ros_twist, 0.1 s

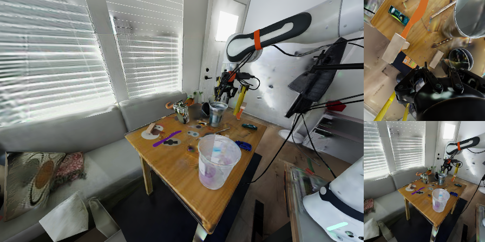R 548 -198 89, -6 13 -99, 82 58 3, 48. Camera 392 505 371, 47 -70 -54, -83 -56 1

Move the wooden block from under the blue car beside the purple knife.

twist: {linear: {x: 0.018, y: -0.010, z: -0.038}, angular: {x: 0.01, y: 0.02, z: -0.77}}
gripper: {position: 0.047}
